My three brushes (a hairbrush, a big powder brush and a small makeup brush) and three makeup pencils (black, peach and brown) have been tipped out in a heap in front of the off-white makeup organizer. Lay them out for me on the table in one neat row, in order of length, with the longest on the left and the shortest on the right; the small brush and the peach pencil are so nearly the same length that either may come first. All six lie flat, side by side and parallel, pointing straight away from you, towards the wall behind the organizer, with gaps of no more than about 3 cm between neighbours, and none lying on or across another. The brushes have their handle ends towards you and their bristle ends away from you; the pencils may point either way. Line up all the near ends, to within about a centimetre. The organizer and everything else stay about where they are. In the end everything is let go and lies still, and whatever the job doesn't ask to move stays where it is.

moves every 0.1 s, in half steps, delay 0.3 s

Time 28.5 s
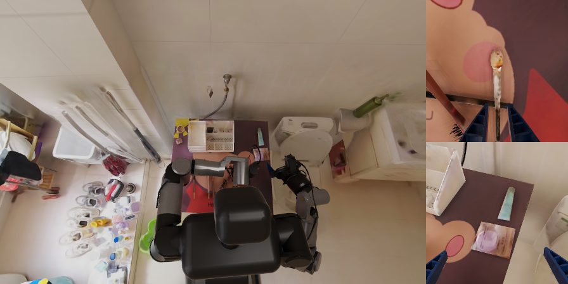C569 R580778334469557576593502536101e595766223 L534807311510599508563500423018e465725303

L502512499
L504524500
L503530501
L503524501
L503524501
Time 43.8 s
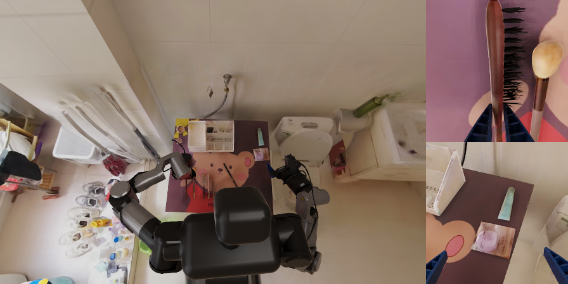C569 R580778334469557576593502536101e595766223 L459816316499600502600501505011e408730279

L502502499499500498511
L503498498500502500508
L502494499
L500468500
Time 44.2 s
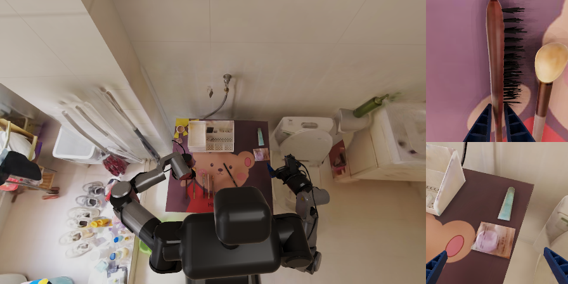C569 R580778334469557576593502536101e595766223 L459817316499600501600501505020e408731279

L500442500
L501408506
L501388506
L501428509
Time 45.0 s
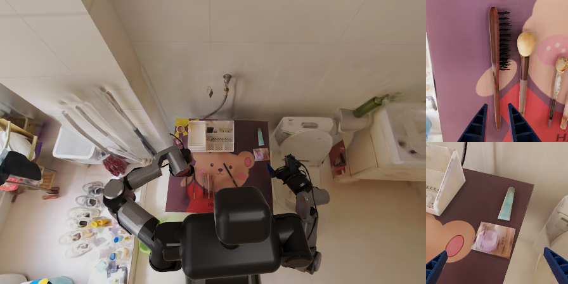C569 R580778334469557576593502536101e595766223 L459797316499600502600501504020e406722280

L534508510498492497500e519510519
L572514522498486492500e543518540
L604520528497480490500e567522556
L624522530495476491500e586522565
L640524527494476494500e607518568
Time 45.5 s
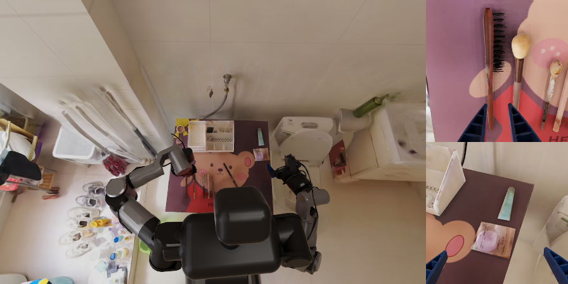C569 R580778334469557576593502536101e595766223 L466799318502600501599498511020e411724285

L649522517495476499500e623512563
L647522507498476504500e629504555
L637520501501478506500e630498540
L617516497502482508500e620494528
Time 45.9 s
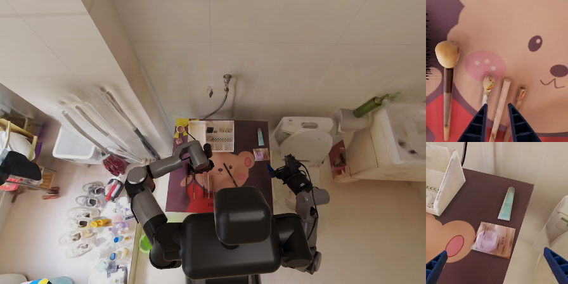C569 R580778334469557576593502536101e595766223 L493804323506600497595495530020e430727296

L596514493504486507500e603490515
L573510493504490507500e579492506
L542506496503494505500e550494502
L516502500e519496500
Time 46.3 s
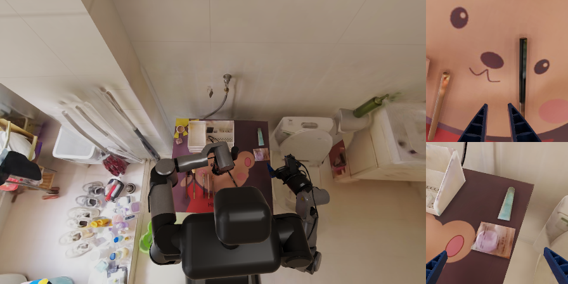C569 R580778334469557576593502536101e595766223 L518808322501600499589499545020e452727303

hold
hold
hold
hold
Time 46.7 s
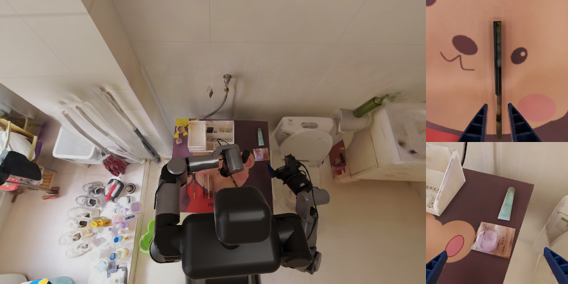C569 R580778334469557576593502536101e595766223 L522808321499600500588501547020e461726303

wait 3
L500512500
L500524500
L499532498
L499526498
L497524499
L498528501
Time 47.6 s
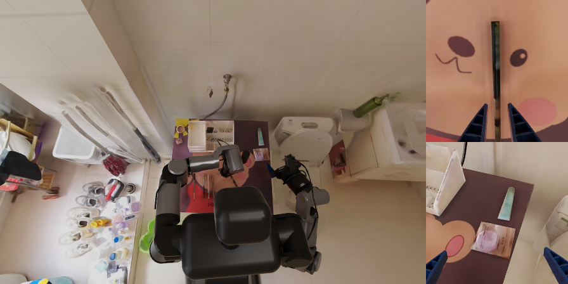C569 R580778334469557576593502536101e595766223 L523812322499600500588500547020e461728303

L498524501
L499514498
L500508500
L500506500500500500480
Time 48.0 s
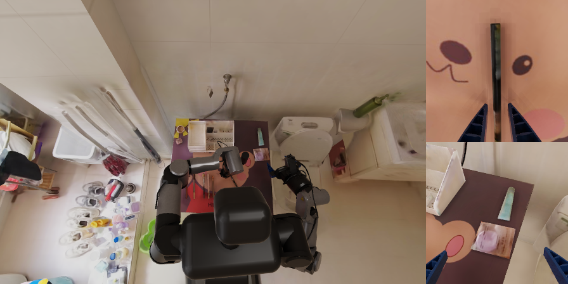C569 R580778334469557576593502536101e595766223 L523817322499600500588501547020e462730302

L500504500500500500480
L499502498500502500492
L499502498500502500494
L497502499500500500494
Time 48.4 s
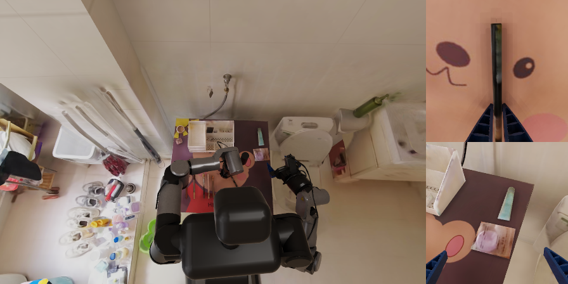C569 R580778334469557576593502536101e595766223 L523818322499600500588500547008e463731302

L498502501500500500494
L498494501
L497486499
L498444501e489460513
L499408503e487440517
L500434507
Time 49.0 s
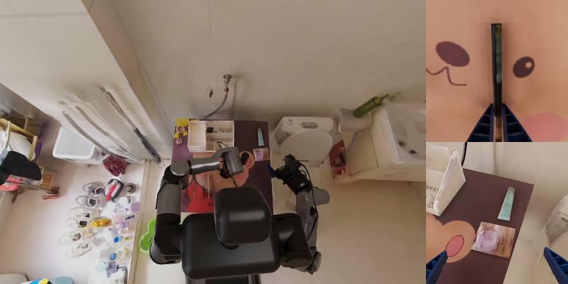C569 R580778334469557576593502536101e595766223 L523817321499600500589501547008e462729302

L500478504
hold
hold
hold
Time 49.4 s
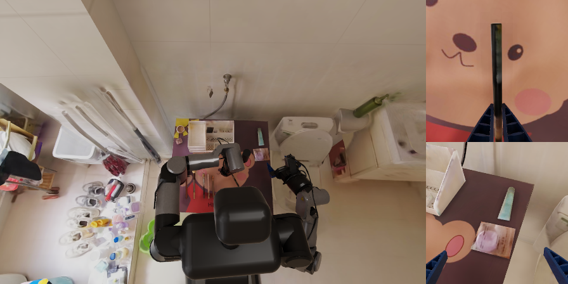C569 R580778334469557576593502536101e595766223 L523805321500600500589500547008e460723304

L486502499500502500494e486504499
L454508498499512498494e451512497
L414516494498524497494e409520490
L378520485498530497494e378526476
L359522469499534498494e361526460
L355520455500536500494e364520445
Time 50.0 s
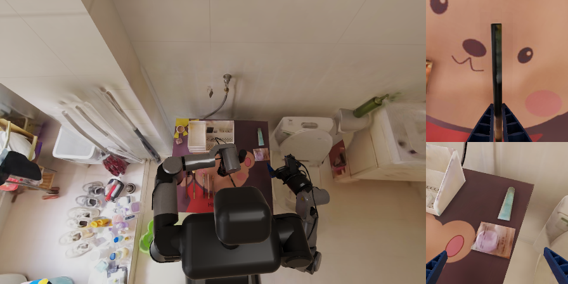C569 R580778334469557576593502536101e595766223 L514807321501600500593499538008e450725302

L367516447501534502494e378512438
L393510451502528503494e406504442
L434504465501518502494e444500462
L475502485500506500494e478500483
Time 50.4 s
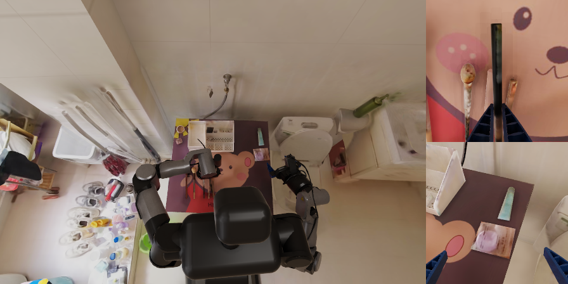C569 R580778334469557576593502536101e595766223 L483811312500600500600500509008e425728294

L495500499
hold
hold
hold
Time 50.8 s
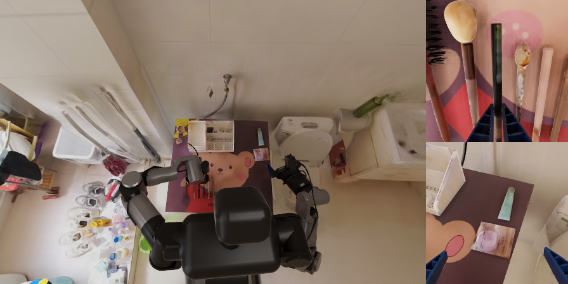C569 R580778334469557576593502536101e595766223 L477811309500600500600500504008e417729288

L503512501
L501524502
L501526497
L501522497
L502522499
L502516499
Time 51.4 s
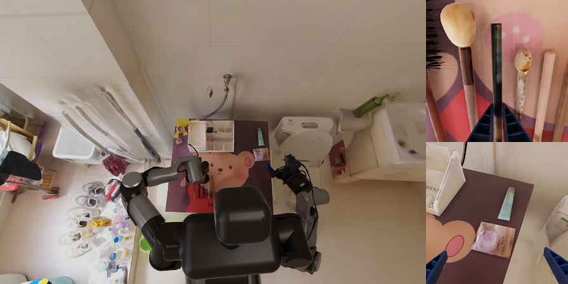C569 R580778334469557576593502536101e595766223 L477814309500600501600500505008e417730288

L501510497
L502504499500500500514
L499502498498500501508
L500498500500500500505
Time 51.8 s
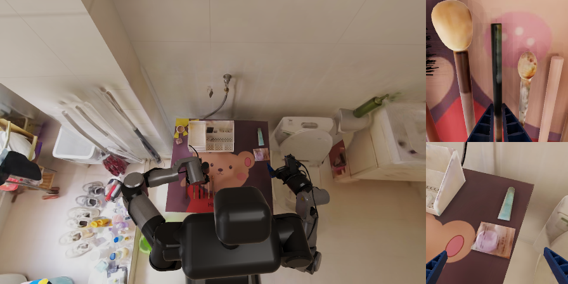C569 R580778334469557576593502536101e595766223 L478817309500600501600500505008e418732288

L500494500
L500466500
L501440502
L501422506500500500540
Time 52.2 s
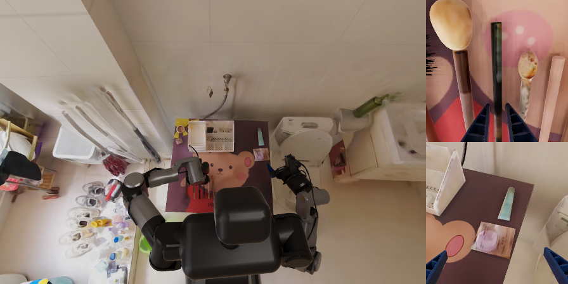C569 R580778334469557576593502536101e595766223 L478817309500600500600500505016e418731288

L500416504500500500540
L500414504503500501540
L500414504503500501540
L500414504502502499540
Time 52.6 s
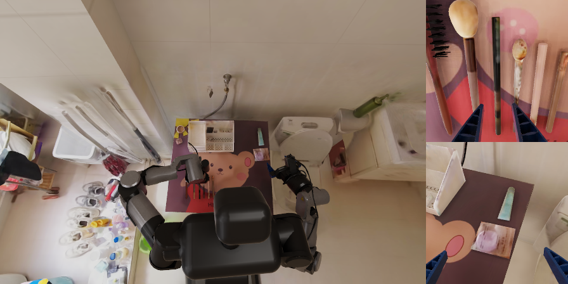C569 R580778334469557576593502536101e595766223 L478803308500600499600500505048e416725289

L500414504502500499525
L500450504503500501509
L500484504e502478503
Le501486502
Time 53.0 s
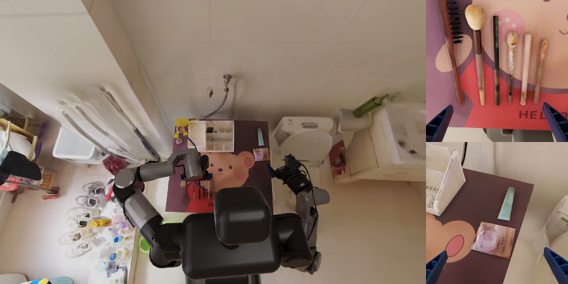C569 R580778334469557576593502536101e595766223 L477786308500600499600500505099e416717291

hold
hold
hold
hold
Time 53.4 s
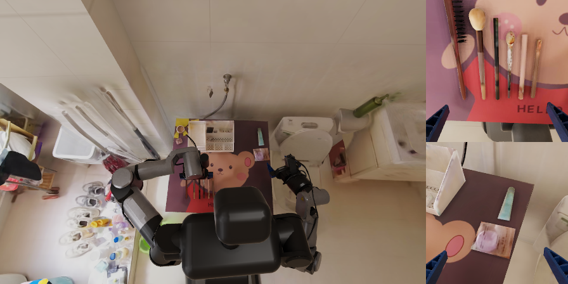C569 R580778334469557576593502536101e595766223 L478784309500600501600500505100e415713291

hold
hold
hold
hold
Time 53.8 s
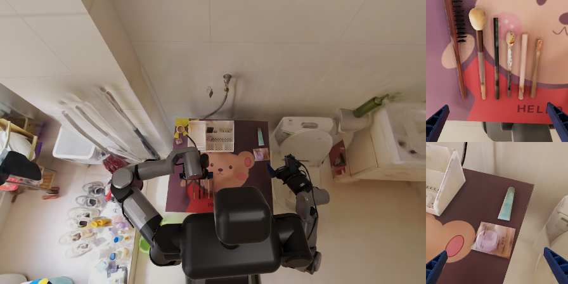C569 R580778334469557576593502536101e595766223 L478784309500600501600500505100e415713291

hold
hold
hold
hold
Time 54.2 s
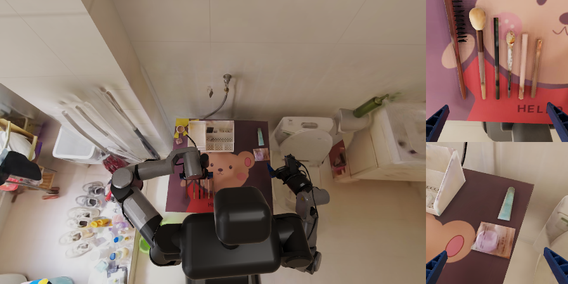C569 R580778334469557576593502536101e595766223 L478784309500600501600500505100e415713291

hold
hold
hold
hold
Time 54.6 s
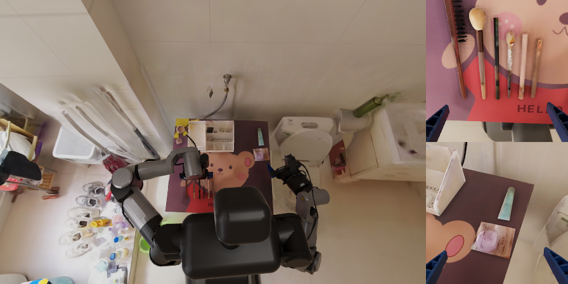C569 R580778334469557576593502536101e595766223 L478784309500600501600500505100e415713291

done
